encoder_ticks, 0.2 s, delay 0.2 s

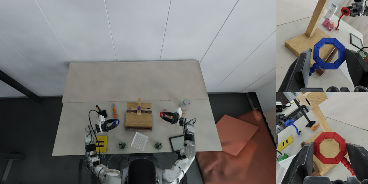R joints -64 -54 48 56 74 15 75, 378 -152 140, 38 91 -18, 80 -42 -43, 43. L joints -32 51 6 23 -40 38 -75, 323 173 129, 41 -89 -20, -78 -46 42, 43. Camera 78 22 1104, 44 1 -90, 3 -100 1
1324,1437,2594,2682,2887,2223,2900,43,1681,2623,2112,2305,1594,2477,1193,43

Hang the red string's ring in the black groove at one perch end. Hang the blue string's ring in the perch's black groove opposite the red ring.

1413,1428,2483,2533,3075,2296,2801,30,1657,2561,2189,2341,1472,2575,1203,31
